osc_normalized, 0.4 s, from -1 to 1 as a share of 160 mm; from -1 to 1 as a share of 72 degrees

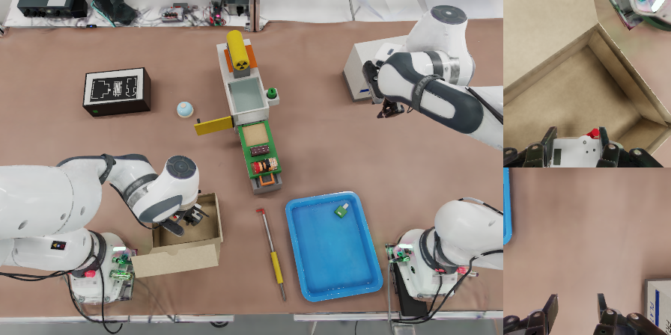R 408 -369 252, 0 0 -100, 98 18 0, 44. L 111 262 68, -16 22 -96, 51 85 11, 46. Camera -86 18 1053, 35 1 -94, -1 -100 -1

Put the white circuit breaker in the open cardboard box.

[0.000, 0.000, 0.000, 0.000, 0.000, 0.000, -0.04, -0.001, -0.003, 0.005, -0.003, 0.001, -0.004, 0.89]
